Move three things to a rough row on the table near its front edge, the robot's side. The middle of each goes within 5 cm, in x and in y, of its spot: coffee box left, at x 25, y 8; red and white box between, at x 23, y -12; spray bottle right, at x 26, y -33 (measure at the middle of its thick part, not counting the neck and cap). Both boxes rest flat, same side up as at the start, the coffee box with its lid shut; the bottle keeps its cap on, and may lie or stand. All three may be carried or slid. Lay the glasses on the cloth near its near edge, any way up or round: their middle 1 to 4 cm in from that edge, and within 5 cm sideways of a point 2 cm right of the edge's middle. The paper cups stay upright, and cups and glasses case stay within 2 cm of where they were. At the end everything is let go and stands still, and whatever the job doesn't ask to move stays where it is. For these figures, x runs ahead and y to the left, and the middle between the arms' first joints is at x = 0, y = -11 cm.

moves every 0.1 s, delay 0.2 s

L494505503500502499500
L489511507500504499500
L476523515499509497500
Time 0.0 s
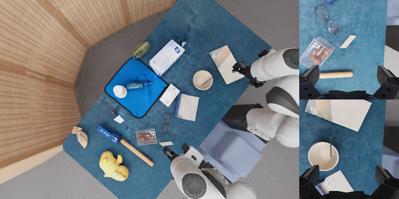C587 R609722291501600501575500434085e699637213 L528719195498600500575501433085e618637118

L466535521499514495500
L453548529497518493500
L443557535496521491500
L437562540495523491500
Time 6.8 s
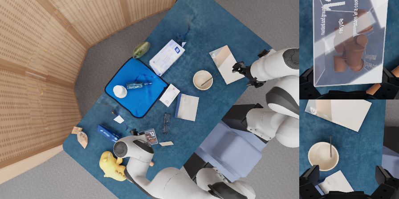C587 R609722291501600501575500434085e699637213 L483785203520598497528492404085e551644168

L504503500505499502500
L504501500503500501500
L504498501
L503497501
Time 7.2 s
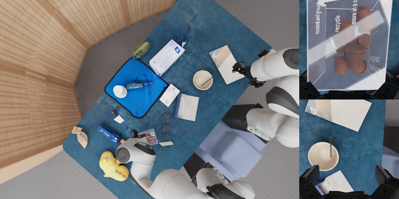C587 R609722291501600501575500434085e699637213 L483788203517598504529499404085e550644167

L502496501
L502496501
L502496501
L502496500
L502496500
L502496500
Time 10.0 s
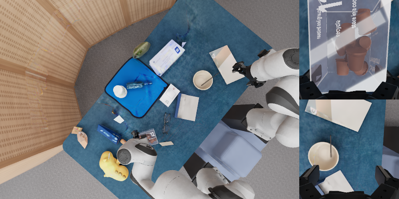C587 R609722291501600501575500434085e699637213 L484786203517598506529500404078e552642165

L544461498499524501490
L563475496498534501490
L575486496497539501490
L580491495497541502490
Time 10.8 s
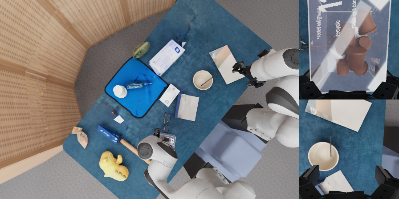C587 R609722291501600501575500434085e699637213 L513774206521598497476502403078e571633157

L572492495500542505490
L565497495500541505490
L557503495500540505490
L541515495500529505490
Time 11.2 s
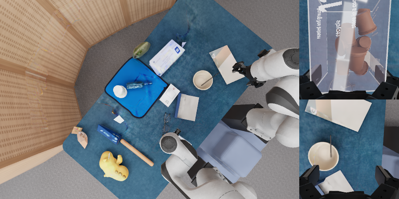C587 R609722291501600501575500434085e699637213 L536774207518598490438503422078e582630152

L528525496500519504490
L514527496500510504490
L504527498499506503490
L499525500498504502490
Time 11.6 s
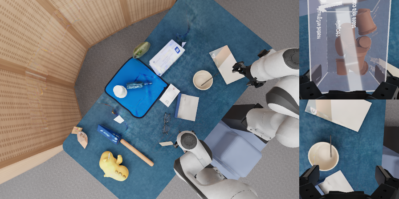C587 R609722291501600501575500434085e699637213 L550778207513598487419502441078e587629150

L498524502498503501490
L497519503498503501490
L497513504498502501490
L496508504498502502490
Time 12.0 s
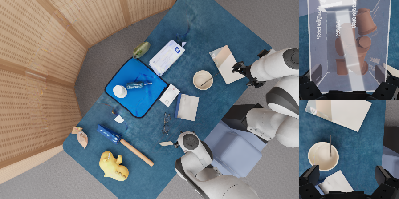C587 R609722291501600501575500434085e699637213 L551784205511598487418502443078e584630154

L495504505499502502490
L495503506
L495503505
L496503505499501501514
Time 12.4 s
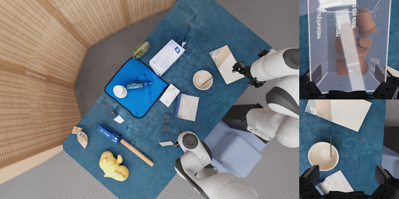C587 R609722291501600501575500434085e699637213 L552786205511598487417502444078e582630156

L497503504499500501507
L498503502499500500507
L499502501
hold
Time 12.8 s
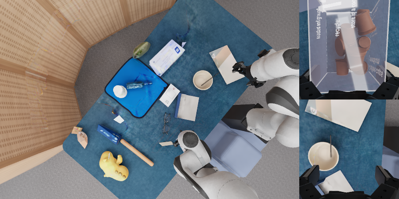C587 R609722291501600501575500434085e699637213 L550786206510598486416500445083e581631157

hold
L502499499
L502499500
hold
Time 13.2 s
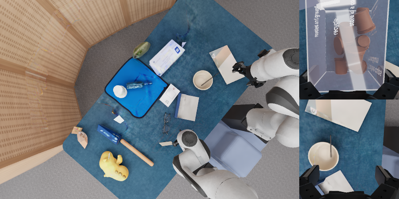C587 R609722291501600501575500434085e699637213 L550787206510598485417500445085e580631158

hold
hold
hold
hold
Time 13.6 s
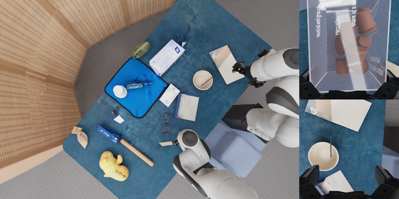C587 R609722291501600501575500434085e699637213 L550787207510598485416500445085e581631158

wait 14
R494505497 L496494505
R487510495501499500500 L492489511
R472520489503499500500 L489479516
R460531484504499500500 L486471520
R446544478504499500500 L485454516
R437553474504499499500 L486440511
R432558473504498499500 L479431495503500502500
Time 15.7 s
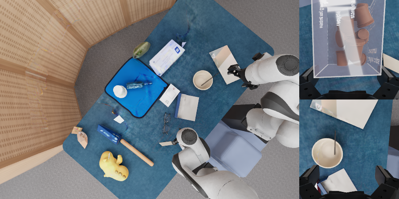C587 R602725288499600505576504435085e696636215 L548782210510598485416500445085e583630155

R429560472503498499500 L472427481507500503500
R429559473503498499500 L464429467509501504500
R428557475504499498500 L460433457510502505500
R427555477505498498500 L461442454510502506500
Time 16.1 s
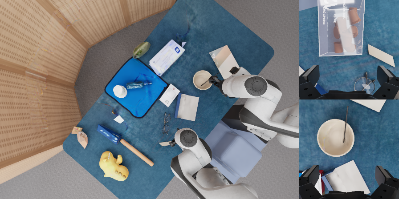C587 R584740279498599512578509438085e683631223 L541764210508599487417499444085e592629143

R425555477505498499500 L465450456508502506500
R424556478504498499500 L474463465506503505500
R423558479503499500500 L481473473504503504500
R426556482503499500500 L489485483502503502500e509507481
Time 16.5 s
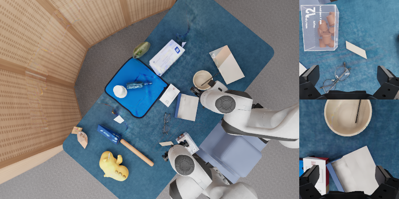C587 R564755270498598519580513441085e662630234 L530746198503600497418501443085e606632126

R428555483503499500500 L494494490500503501500e500504487
R438550490 L498499494499503500500
R448545498 L500500498499503500500
R462536509 L501500498499503500500
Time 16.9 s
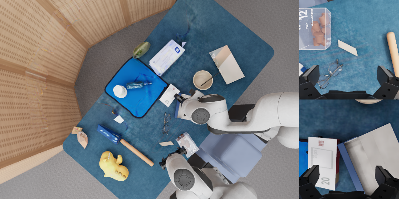C587 R545769263497597524581516444085e640636248 L526741193500600501418501443085e610634119

R471528515 L500499498
R482517514 L499499498
R489509509 L499499498e496501494
R495504505 Le496501495
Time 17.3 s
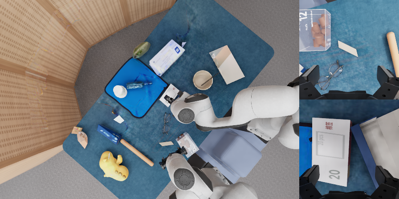C587 R534780264497597522581515444085e627644254 L526741193501600500417501444085e610634118

R497502502503500499500
R499502502503500499500 L500498501
R499502502 L500498501
R499503502 L500498500
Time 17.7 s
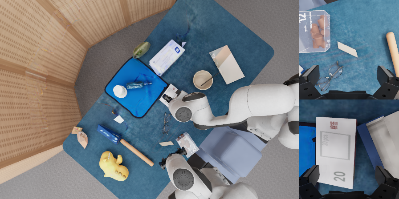C587 R532781265497597523581516444085e625646255 L526742193501600500416501445085e609634117

R499503502
R499503502
R499502501
hold
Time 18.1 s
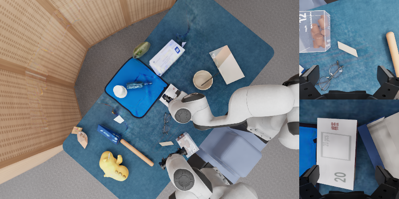C587 R532781265498597525581516444085e625646255 L526741193501600500416501445085e609635117

hold
hold
hold
hold
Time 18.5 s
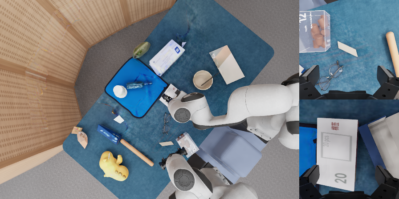C587 R532782265498597525581516444085e624647255 L526741193501600500416501445085e609635117

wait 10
R499501501
R497503502
R496504503
R495506505500501500500
R494508506
R493509507
R493511508
R492512508500502500500
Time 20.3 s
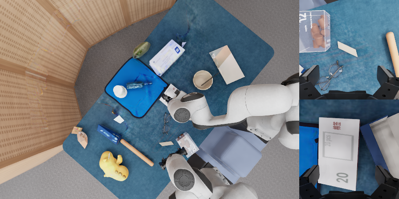C587 R531781266498597525581516444085e624647255 L526741193501600500417501445085e609635117

R493512508
R492513508
R492513508499502500500
R492512507
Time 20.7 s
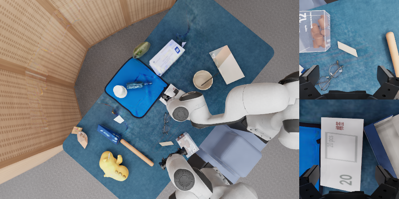C587 R530783267498597525581516443085e622649256 L526741193501600500417501445085e609635117

R492512507
R491512507499502500500
R492512507
R492512507
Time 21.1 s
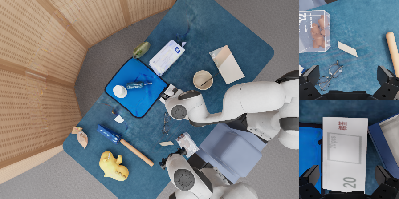C587 R529785269498597524580516442085e621650258 L526741193501600500417501445085e609635117

R492513507499502500500
R492512507
R492513507
R491513507499502500500
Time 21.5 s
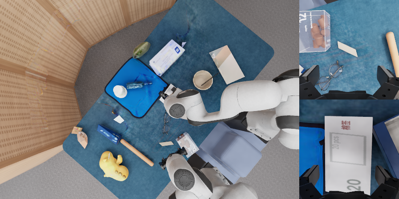C587 R527787270498597524579516441085e619652259 L526741193501600500417501445085e609635117

R492512507
R493513505496502496500
R495513504493502492500
R497514502491501490500
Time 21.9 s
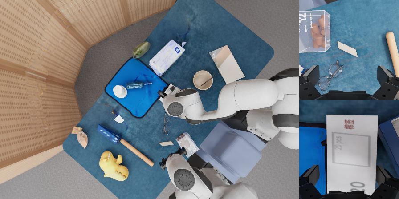C587 R526789271499597523579515440085e618654260 L526741193501600500417501445085e609635117

R496514499489500489500
R495512498491500492500
R496510498492500495500
R496508497494500498500
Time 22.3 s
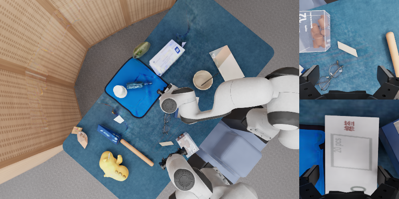C587 R526791272508598520579506439085e615657261 L526741193501600500417501445085e609635117

R498506496495500499500
R499505496495500499500
R499504496495500499500
R499503498496500499500
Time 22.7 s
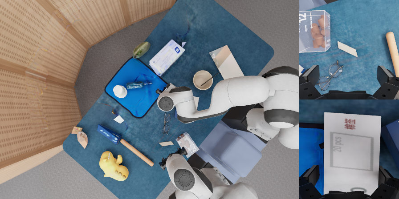C587 R525792272510598518579503438085e614659263 L526741193501600500417501445085e609635117

R500503500
R500502500
hold
hold
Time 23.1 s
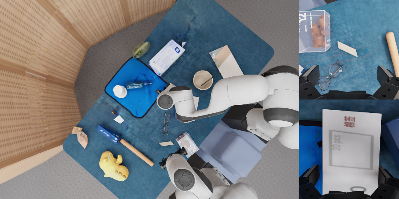C587 R525793272511598514579500438085e614660264 L526741193501600500417501445085e609635117

hold
hold
hold
hold
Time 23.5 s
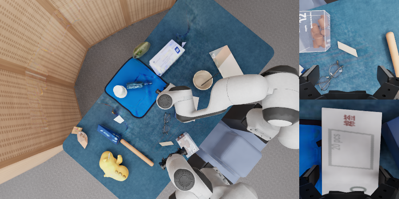C587 R525793272511599513579500438085e613660264 L526741193501600500417501445085e609635117

hold
R501499501500500500460
R501499501500500500460
R501499501500500500460
R500500501500500500460
R501502501500500500460
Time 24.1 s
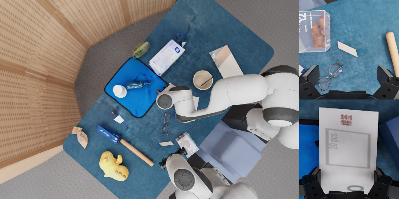C587 R525793271511598513579500438066e613660264 L526741193501600500417501445085e609635117

R501502501500500500460
R501502501500500500460
hold
hold
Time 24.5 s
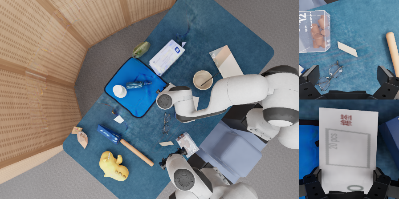C587 R525793272511598513579499438065e614660264 L526741193501600500417501445085e609635117

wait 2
R500493500
R500484500
R504469498
R508454495
R527453483
R545458470
R566471458
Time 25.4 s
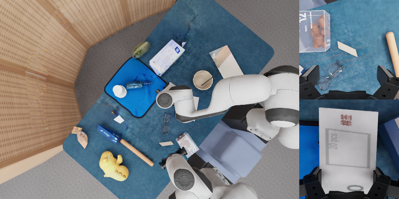C587 R524788271511599512578499438065e616657263 L526741193501600500417501445085e609635117

R578481452
R583487450502502501490
R584489451502503502490
R583489452503503502490
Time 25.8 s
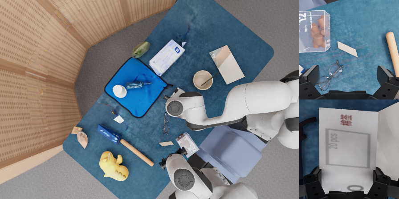C587 R539781260512599512580497440065e625647256 L526741193501600500417501445085e609635117

R581488454503503503490
R579488455504504503490
R578488457504504503490
R572495461505503503490
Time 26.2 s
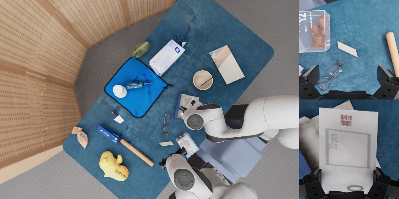C587 R561781244514599510579495439065e637637247 L526741193501600500417501445085e609635117

R566502465505503504490
R550514476505503504490
R536524484504503504490
R520526493503502503490
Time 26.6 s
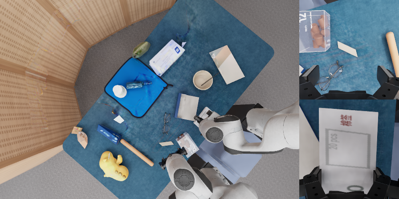C587 R582782232514598511578496438065e648632237 L526741193501600500417501445085e609635117

R509526497
R502524498
R499523499
R497517499
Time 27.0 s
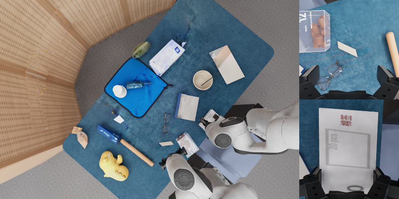C587 R589788229511598515578500438065e648632237 L526741193501600500417501445085e609635117

R495511498
R495506497
R495503497
R495501498
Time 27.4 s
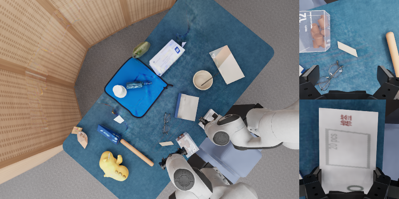C587 R590792230513598513578498437065e642634241 L526741193501600500417501445085e609635117

R496501498
R497501498500501501520
R498502498500501501520
R499502499500501500520
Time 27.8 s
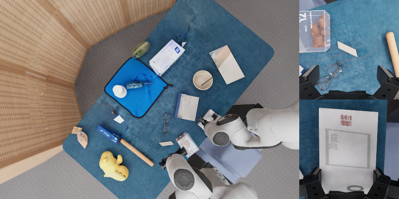C587 R589792229511598514577500437065e642635241 L526741193501600500417501445085e609635117

R500501499500500500512
hold
hold
hold
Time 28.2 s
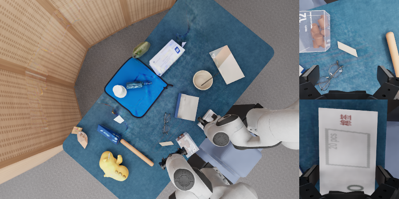C587 R589793229511598514577500436085e641635241 L526741193501600500417501445085e609635117

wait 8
R500492501 L496501508500497500500
R500484501 L492502515500495500500
R501467503 L484505532500490500500
R503451507 L477509547500487500500
R512440524502500501500 L470514565500482499500
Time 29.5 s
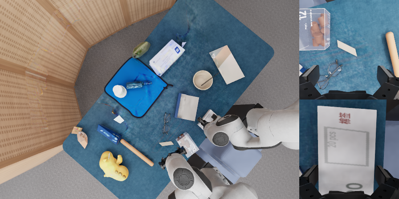C587 R588792228512599512577498436085e643634240 L525741194500600500418500442085e607634119

R522436538504499503500 L466517578500479497500
R535441554504499504500 L463520586501476497500
R544448563503500504500 L460521590501475497500
R549455566501501504500 L459520590501475497481
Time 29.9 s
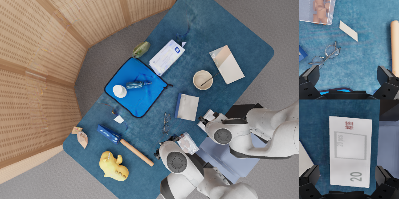C587 R588778232512599509577496437085e659630231 L516743209498600499430498428085e596630134

R550459565499501504500 L459518589502475497481
R548462561498501504500 L458515588502474497483
R547463559497501504500 L458513587502474498500
R546463559497500504500 L459511587502474498500
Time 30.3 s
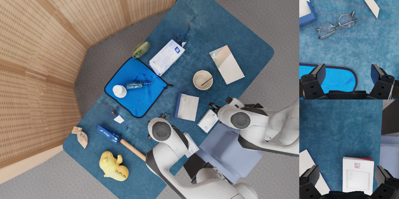C587 R599765252510599511577499437085e683631222 L504749233498600498451498413067e577631156

R546463561498500503500 L460510587502474498500
R546463561498500503500 L460510587502474497500
R546464560498500503500 L459509587502474497500
R544464559498500503500 L459510584502475498500
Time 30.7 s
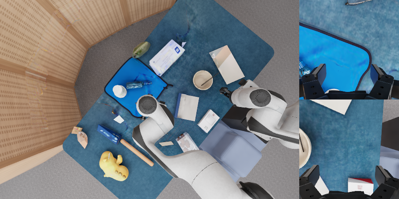C587 R610755271507600507577499436085e697636215 L492754256498600499475498403066e563641175

R542463558497500503500 L460510581502476499500
R541462558497499502500 L467516567502481499500
R540462558497499502500 L474521554502486499500
R539463558496499501500 L483521537502491499500
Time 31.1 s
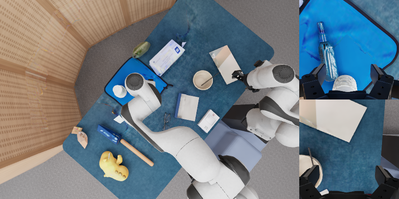C587 R622745291503600506577501436085e701639210 L481759278500600499501499400066e553657190

R538465558496499501500 L489518524502495499500
R534470554495499500500 L494505515502498499500
R531475550495499500500 L497494510
R523482538495499499500 L498486508
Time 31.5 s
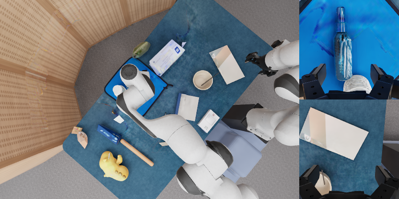C587 R633733309499600505576504436085e699638210 L475770287500600498509498400066e548670199

R518488528495499498500 L500483506
R510494515496498498500 L500484506
R506497506497498498500 L501487504
R503499500497498499500 L502491501
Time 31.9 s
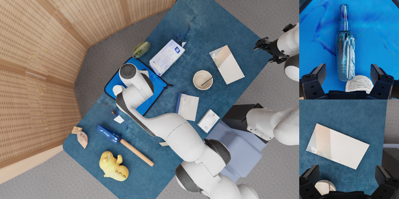C587 R639727322499600503576503435085e695635216 L474770289500600499510499401066e547673200

R503499497498498499500 L502495499
R503498496498498499500 L502498497
R503498496498498499500 L501499497
R502498497 L501499497
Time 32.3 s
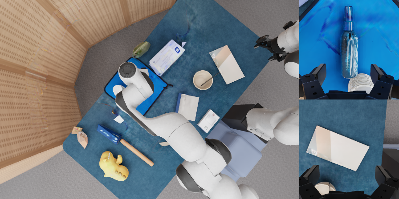C587 R640727323499600502576501435085e694634218 L474767290500600500511500401066e548673200

R501498498 L501500497
L502500497
L502500498
L502500498
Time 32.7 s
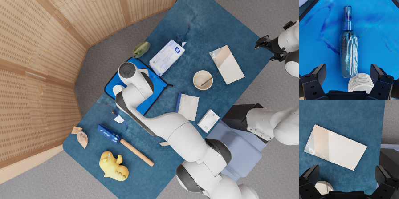C587 R641726323500600500577500436085e694634218 L474767290500600500510500401066e548672200

hold
hold
hold
hold
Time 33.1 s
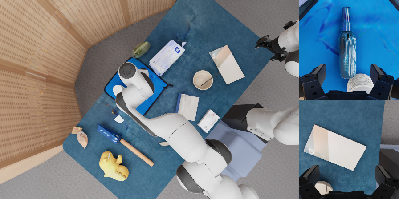C587 R641726323501600500577500436085e694634218 L475767289501600500510500401066e548672200

hold
L499501502
L499501502
L499501502
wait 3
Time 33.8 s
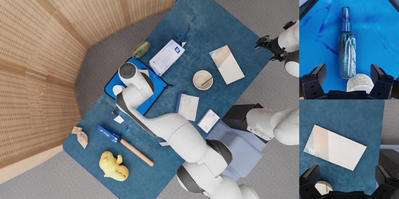C587 R641726322501600500577500436085e694634218 L475767289501600500510500401066e548671200

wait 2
L499508501500499500500
L498516501500498500500
L496528501500496500500
L494539501500495500500
